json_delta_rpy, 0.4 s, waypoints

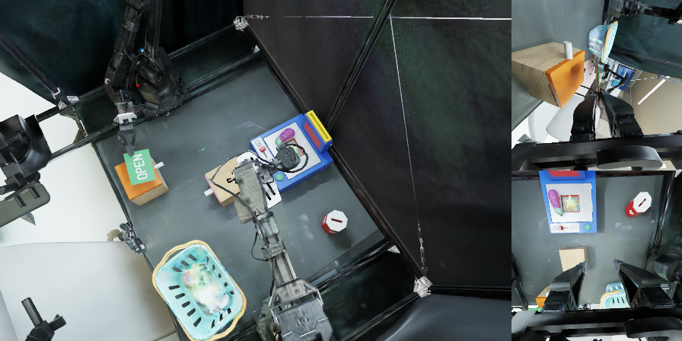R 115 -102 277, 28 0 -96, 0 -100 -1, 51. L -176 214 183, -24 -92 -31, 19 -36 91, 4. Camera -33 -301 1193, 15 26 -95, 86 -50 0

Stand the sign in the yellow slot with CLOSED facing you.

{"right": {"rotation": {"roll": 0.0, "pitch": 0.1, "yaw": 0.0}, "grip": 0.82}, "left": {"position": {"x": 133.1, "y": -97.4, "z": 30.6}, "rotation": {"roll": 23.0, "pitch": -5.5, "yaw": 0.1}, "grip": 0.00}}
